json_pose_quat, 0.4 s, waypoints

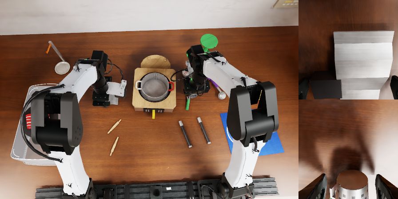R 398 -179 21, 0 0 -100, 6 -100 0, 55. L 394 206 16, -1 0 -100, -100 4 1, 88. Camera 67 26 796, 36 -1 -93, -4 -100 0
{"right": {"position": [0.398, -0.179, 0.021], "rotation": [0.001, -1.000, -0.030, 0.001], "gripper": 0.055}, "left": {"position": [0.394, 0.206, 0.016], "rotation": [0.002, 0.691, -0.722, -0.004], "gripper": 0.088}}

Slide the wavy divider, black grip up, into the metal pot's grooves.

{"right": {"position": [0.397, -0.179, 0.020], "gripper": 0.000}, "left": {"rotation": [-0.001, 0.694, -0.720, -0.001], "gripper": 0.028}}
